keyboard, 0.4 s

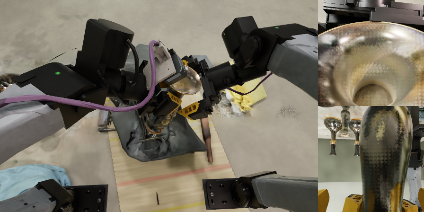R 58 372 194, -86 50 -13, 16 1 -99, 93. L 43 349 184, 85 51 14, 21 -8 -97, 43. Camera 887, 2 92 39, 100 -2 0

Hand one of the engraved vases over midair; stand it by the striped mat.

R> w1 L> a1 f1 x15
